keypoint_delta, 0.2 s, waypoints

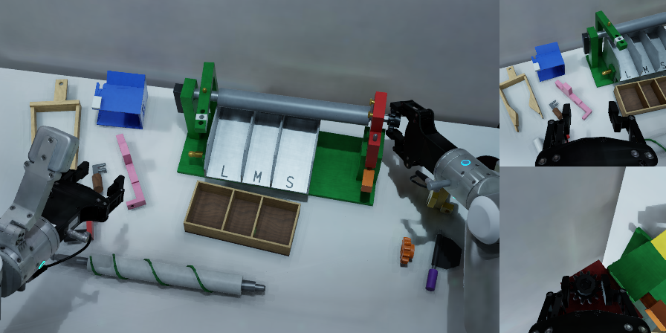R 220 911 588, -37 45 81, -5 86 -50, 38. L -200 852 460, 34 50 80, 92 0 -39, 46. Camera 1043, 0 87 49, 100 0 0

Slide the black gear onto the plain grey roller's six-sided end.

R499493507498550472501481507 L500500500504500498496500502
